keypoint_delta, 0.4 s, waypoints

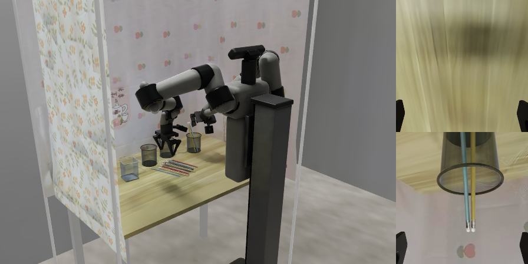R 13 678 1986, -25 74 62, -93 -1 -37, 89. L -144 678 1610, 0 100 -1, 65 -1 -76, 89. Camera 866, 0 34 94, 100 0 0

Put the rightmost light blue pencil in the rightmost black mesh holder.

done
